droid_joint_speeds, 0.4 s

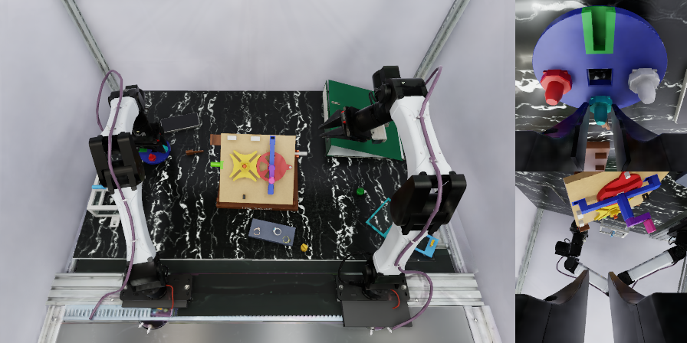R joints 1 103 106 -81 -37 87, 356 -166 280, 16 60 -78, -97 -6 -24, 20. L joints 10 140 124 -73 0 -79, 470 359 47, 2 0 -100, 100 0 2, 24. Camera -178 10 968, 51 1 -86, 0 -100 -1

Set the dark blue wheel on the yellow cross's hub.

[0.00, 0.00, 0.00, 0.00, 0.00, 0.00, 0.77, 0.00, 0.00, 0.00, 0.00, 0.00, 0.00, 1.00]
